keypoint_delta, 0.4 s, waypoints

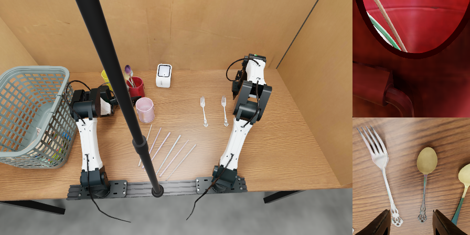R 333 746 614, -1 100 1, 98 1 -19, 38. L -235 821 713, 78 15 60, 61 -2 -79, 89. Camera 852, 1 84 55, 100 -1 0

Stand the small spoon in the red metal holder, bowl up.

R525599506484494455492495450 L500500500497500504503499496
